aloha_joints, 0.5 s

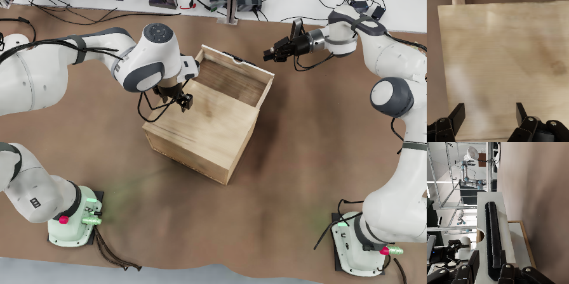R joints -6 65 24 -64 58 95 -35, 645 -154 171, -33 93 -14, 6 -12 -99, 32. L joints -43 -9 -5 -133 0 124 -24, 331 171 259, 1 0 -100, -38 -93 0, 70. Camera -174 1 1164, 39 3 -92, 9 -100 1
[-0.745, -0.152, -0.091, -2.322, -0.003, 2.158, -0.427, 0.80, -0.101, 1.143, 0.420, -1.119, 1.006, 1.658, -0.607, 0.36]

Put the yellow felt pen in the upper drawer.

[-0.750, -0.511, -0.087, -2.572, -0.033, 2.042, -0.417, 0.80, -0.111, 0.489, 0.193, -1.688, 0.773, 1.995, -0.436, 0.36]
